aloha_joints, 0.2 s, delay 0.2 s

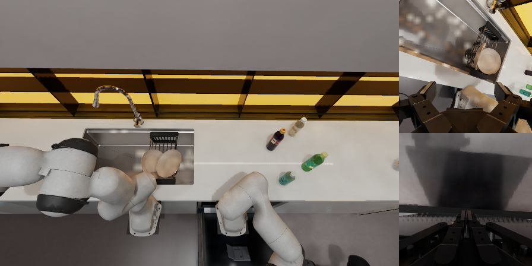R joints -141 95 -19 -71 45 127 -54, -416 -425 -376, 50 4 -87, -9 100 0, 2. L joints 37 -4 47 -112 -17 77 13, 119 637 346, 27 -56 -78, 35 -70 62, 85. Camera -176 -41 1195, 49 -2 -87, 0 -100 2
[0.645, -0.068, 0.821, -1.960, -0.299, 1.341, 0.229, 1.00, -2.469, 1.657, -0.339, -1.237, 0.780, 2.215, -0.941, 0.03]

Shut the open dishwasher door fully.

[0.645, -0.068, 0.821, -1.960, -0.299, 1.341, 0.229, 1.00, -2.465, 1.651, -0.340, -1.249, 0.778, 2.213, -0.939, 0.02]
